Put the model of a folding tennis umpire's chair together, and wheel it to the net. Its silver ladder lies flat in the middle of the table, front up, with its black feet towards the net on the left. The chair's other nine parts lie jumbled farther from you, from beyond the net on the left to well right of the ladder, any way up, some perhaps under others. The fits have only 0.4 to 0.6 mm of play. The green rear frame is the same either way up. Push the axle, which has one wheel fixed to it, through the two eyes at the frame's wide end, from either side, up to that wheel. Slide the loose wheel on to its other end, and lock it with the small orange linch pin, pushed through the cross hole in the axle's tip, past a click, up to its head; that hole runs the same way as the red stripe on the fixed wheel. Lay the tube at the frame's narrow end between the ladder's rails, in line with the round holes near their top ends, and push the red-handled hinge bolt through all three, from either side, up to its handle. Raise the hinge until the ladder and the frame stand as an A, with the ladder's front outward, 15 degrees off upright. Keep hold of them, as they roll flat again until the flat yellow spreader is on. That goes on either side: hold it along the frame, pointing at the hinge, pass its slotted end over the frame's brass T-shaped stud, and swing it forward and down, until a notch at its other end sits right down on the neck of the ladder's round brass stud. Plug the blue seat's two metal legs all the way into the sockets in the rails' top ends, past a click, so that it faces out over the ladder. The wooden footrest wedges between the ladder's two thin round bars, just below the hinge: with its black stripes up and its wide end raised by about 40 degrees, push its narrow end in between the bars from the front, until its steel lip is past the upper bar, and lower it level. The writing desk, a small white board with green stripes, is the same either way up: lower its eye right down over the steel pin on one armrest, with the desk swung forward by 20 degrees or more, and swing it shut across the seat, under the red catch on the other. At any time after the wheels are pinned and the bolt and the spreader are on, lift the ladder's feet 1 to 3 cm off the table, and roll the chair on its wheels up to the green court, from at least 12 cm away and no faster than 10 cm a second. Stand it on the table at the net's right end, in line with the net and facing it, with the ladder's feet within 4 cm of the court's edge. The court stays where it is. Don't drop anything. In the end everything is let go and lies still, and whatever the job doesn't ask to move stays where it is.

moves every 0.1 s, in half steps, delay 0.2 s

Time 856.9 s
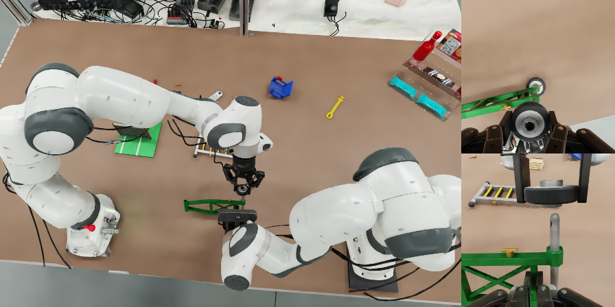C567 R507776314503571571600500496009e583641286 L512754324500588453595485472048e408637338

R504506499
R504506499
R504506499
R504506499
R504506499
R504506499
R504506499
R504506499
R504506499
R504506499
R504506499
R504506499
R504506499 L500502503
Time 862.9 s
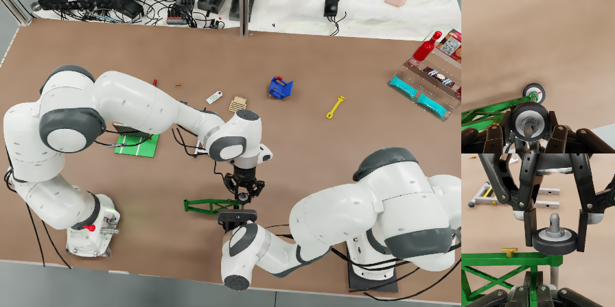C567 R507776314503571571600500496009e583641286 L513765320500588453595485471048e413641341

R503506497 L496504496
R503506497 L496504496
R503506497 L496504496
R503506497 L496504496
R503506497 L500500500500500500490
R503506497
R503506497
R503506497
R503506497 L500500500500500500517
R503506497 L500500500500500500517
R503506497 L500500500500500500517
R503506497 L500500500500500500511
R503506497 L500498503
R503506497 L501496504
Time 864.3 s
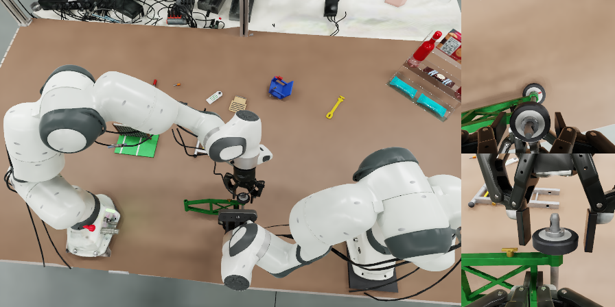C567 R507776314503571571600500496009e583641286 L513765319500588453595485471063e413641341

R503506497 L501496504
R503506497 L501496504
R503506497 L501496504
R503506497 L501496504
R503506497 L501496501
R503506497 L501496501
R503506497 L501496501
R503506497 L501496501
R503506497 L500472514
R503506497 L498448527
R503506497 L479444562503488506500
R503506497 L460448591505478514500
R503506497 L437470619510462521500
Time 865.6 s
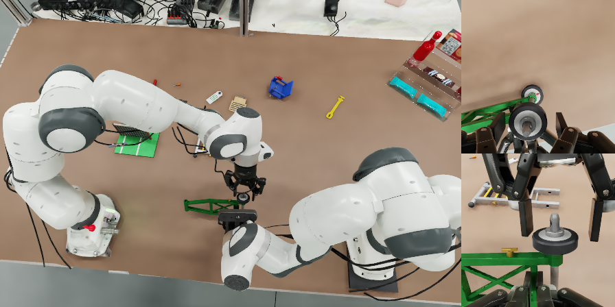C567 R507776314503571571600500496009e583641286 L514762322501588453595484472065e412640341

R503506497 L423490633511452526500
R503506497 L411506638514446529500
R503506497 L404516637512442530500
R503506497 L403518633512442530500
R503506497 L404516631514440529500
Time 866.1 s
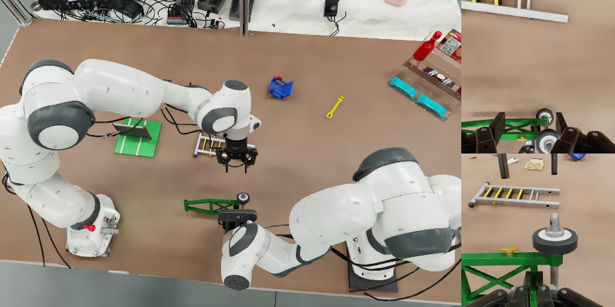C567 R507776314503571571600500496009e583641286 L506759347502591459600496497065e406637341

R503506497 L406514630514440526500
R503506497 L409514630514440526500
R503506497 L410514631514438523500
R503506497 L413516631515438521500
R503506497 L417518633515438519500
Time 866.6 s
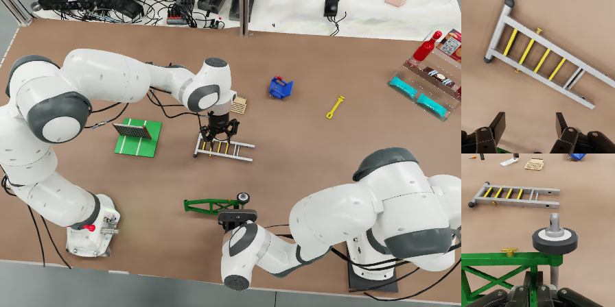C567 R507776314503571571600500496009e583641286 L490762376501595468593510535065e402636344

R503506497 L421518634515438519500
R503506497 L425518636515436516500
R503506497 L431520639514436514500
R503506497 L434526642513436513500
R503506497 L437532645513436513500
